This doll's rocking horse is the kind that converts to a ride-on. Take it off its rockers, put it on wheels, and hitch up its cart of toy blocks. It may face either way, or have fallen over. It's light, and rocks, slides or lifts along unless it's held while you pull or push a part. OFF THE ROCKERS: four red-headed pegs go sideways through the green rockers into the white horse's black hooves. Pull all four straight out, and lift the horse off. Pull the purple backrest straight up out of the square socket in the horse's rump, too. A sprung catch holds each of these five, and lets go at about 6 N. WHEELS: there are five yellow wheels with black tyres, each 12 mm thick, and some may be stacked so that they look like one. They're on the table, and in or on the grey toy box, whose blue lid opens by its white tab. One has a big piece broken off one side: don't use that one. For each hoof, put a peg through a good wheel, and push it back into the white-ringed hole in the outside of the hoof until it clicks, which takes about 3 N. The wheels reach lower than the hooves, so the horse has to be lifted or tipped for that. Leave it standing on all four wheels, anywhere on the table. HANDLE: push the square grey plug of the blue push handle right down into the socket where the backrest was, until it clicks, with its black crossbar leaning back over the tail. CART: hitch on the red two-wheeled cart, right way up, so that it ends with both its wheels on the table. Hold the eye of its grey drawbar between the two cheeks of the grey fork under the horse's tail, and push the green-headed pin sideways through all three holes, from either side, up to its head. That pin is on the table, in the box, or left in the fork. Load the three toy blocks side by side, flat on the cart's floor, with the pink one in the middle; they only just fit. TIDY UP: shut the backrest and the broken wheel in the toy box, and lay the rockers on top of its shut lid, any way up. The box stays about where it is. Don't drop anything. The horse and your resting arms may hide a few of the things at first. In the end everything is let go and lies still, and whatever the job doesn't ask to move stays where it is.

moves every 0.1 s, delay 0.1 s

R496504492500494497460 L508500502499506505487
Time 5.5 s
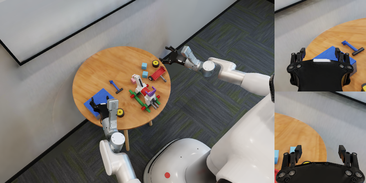C560 R537704430417513555451531419071e657674350 L451706359464517592411466471071e505674226

R492507484500488494460 L516500504498513510487
R488510478500483490470 L518502503497516513491
R486513473500479488489 L517501503497516515500
R484514469501476486500 L523502505496521518500
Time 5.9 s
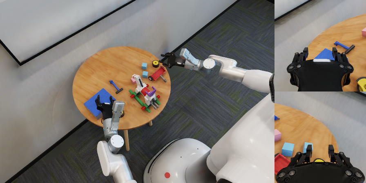C560 R533708421410522537471534410031e657672353 L458706360479515597413452489058e502671226

R483515468501474485500 L530501507495526522500
R481514467501473485500 L530500507495528524500
R481513469501473485500 L529500507495528523500
R480512469501474487500 L528499507495527523500
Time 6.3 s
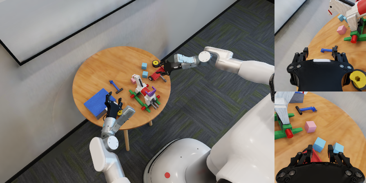C560 R527716406410543501516535408030e651667362 L472708362512519597435428523058e496667229

R480511471501476488500 L528498508495527524500
R484509477501481490500 L529498509496527524500
R486505483501485492500 L530497510496528523500
R489505486500488493500 L532497510496528522500
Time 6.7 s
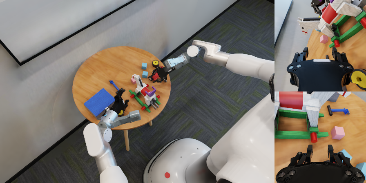C560 R521721394422557474549529418030e638663369 L486709363541536584478415547058e489662238

R490504487500490495500 L530495511497527523500
R494502493501494498500 L529496510497526521500
R497500498 L529496510497525520500
L522496509498519516500
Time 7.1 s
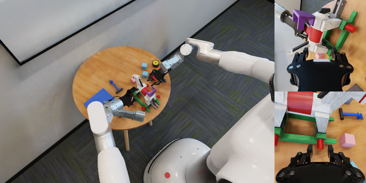C560 R518722390429562465560526424030e630662371 L498710365555556562525418552058e486658250

L518495508499515512500e492484522
L515498505498513511500e492482520
L514499505498513511500
L509498504499508507500
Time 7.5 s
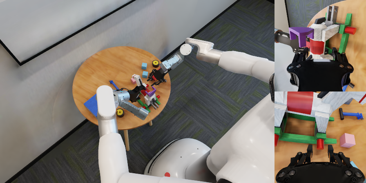C560 R518722390429562465560526425030e630662371 L506710367556568548550427546058e484653258

L504498503500503502500
hold
hold
hold
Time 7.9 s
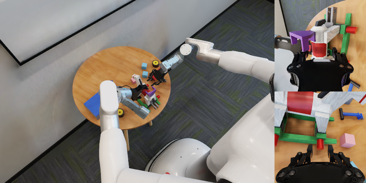C560 R518722390430562465560526425030e629662371 L507709368556570545555429544058e484652261

hold
R496503498 L503503503
R492507496 L506507506
R489509494 L509509507
R489509495 L510511506499499500500e500497506
R491507496 L508511504e498494505
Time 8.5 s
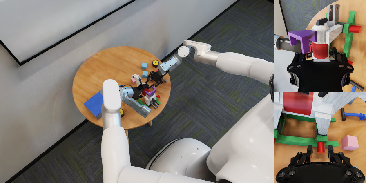C560 R515725389430562465561526425030e626662370 L509712370555570545555429544058e485652263

R492505497 L504508503
R496503499499500500470 L501503502500500500460
R498501500499500500470 L501501501500500500460
R500500501500501500482 L500501500500500500460
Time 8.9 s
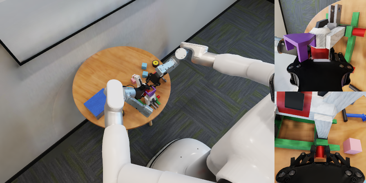C560 R512727387430562464561526425017e623663370 L511714371555570545555429544043e485651265

R500499500500501500484 L500500500500500500460
R500500500500500500484 L500500500500500500460
R499500500500500500484 L500500500500500500460
R504500504
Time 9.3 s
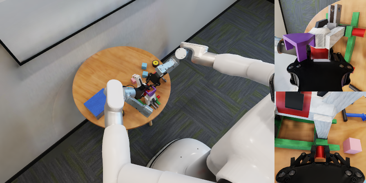C560 R512727388430562465561526425017e624663370 L511714371555570545555429544040e485651265

R509500508
R515500513
R518500517 Le494490500
R514500513 Le493488501
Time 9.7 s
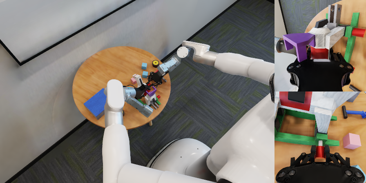C560 R516727390430562464561526425017e625662370 L512714372556570545555429544040e485651265

R509499509 L498501499
R504499505
R502500503
R506489500497503499490
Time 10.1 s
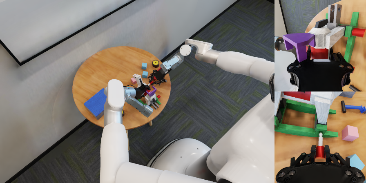C560 R519727393430562465561526425017e628662371 L512714372556570545555429544040e483648265

R512479498495506497490
R529487495488513493490
R542501491482518490490 Le496492501
R535519493487513492490 Le495490501
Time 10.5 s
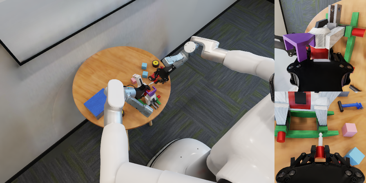C560 R527722391430563466551511415017e636662371 L512714372556570545554429544040e483648265

R519526496494507496490
R507523497497503498490
R503518499
R500509500
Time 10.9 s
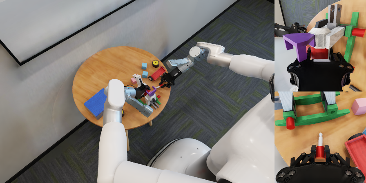C560 R534731390431564466544500410017e642664368 L512714372555570545555429544040e482646266

R500504500
hold
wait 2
R500501501500501500514
R500501500500501500511
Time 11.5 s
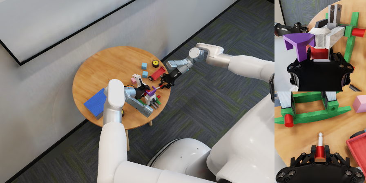C560 R534732390431564466543500410017e642664368 L512714372555570545555429544040e482646266

R500500500500500500508
R500499500
hold
hold
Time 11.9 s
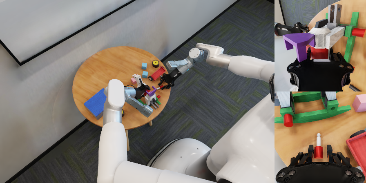C560 R534733390431564467543500410026e642664368 L512714372555570545555429544040e482646266

hold
R508492503
R515485507
R509481490500494500500
